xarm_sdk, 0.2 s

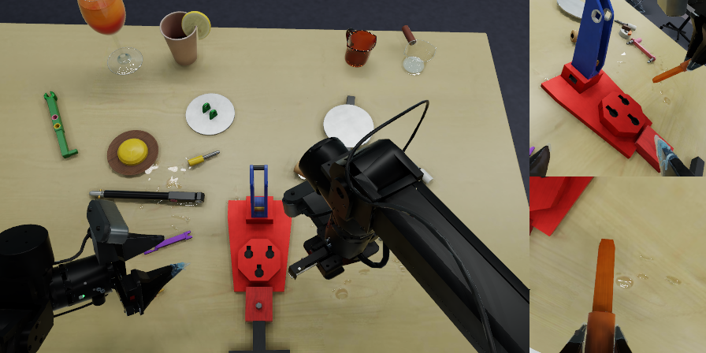R 310 -116 108, -14 5 -99, 49 -87 -11, 16. L 327 133 115, 39 -86 -34, -74 -51 44, 68. Camera 158 -11 746, 42 0 -91, -1 -100 0
right.set_servo_cartesian([310.4, -115.6, 108.0, -173.4, 5.8, 30.0])
right.set_gripper_position(151)
left.set_servo_cartesian([326.7, 132.8, 115.2, 127.3, -56.0, -7.8])
left.set_gripper_position(659)

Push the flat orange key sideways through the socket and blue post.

right.set_servo_cartesian([327.7, -114.0, 105.9, -165.4, 0.8, 39.1])
right.set_gripper_position(0)
left.set_servo_cartesian([326.7, 132.7, 115.2, 127.3, -56.0, -7.9])
left.set_gripper_position(673)
